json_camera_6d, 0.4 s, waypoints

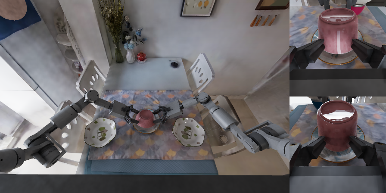R 68 148 884, -78 42 47, -1 -76 65, 60. L -49 146 881, 78 40 48, 1 76 -65, 66. Base. Camera 847, -1 -65 -76
{"right": {"position": [0.068, 0.148, 0.884], "rotation": [-0.631, -0.501, -0.592, -0.009, -0.758, 0.652], "gripper": 0.060}, "left": {"position": [-0.049, 0.146, 0.881], "rotation": [0.623, -0.514, -0.589, 0.012, 0.759, -0.650], "gripper": 0.066}, "base": [0.000, 0.000, 0.000]}

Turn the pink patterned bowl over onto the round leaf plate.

{"right": {"position": [0.067, 0.152, 0.889], "rotation": [-0.631, -0.506, -0.589, -0.006, -0.756, 0.655], "gripper": 0.055}, "left": {"position": [-0.047, 0.150, 0.886], "rotation": [0.623, -0.514, -0.589, 0.012, 0.760, -0.650], "gripper": 0.063}, "base": [0.000, 0.000, 0.001]}
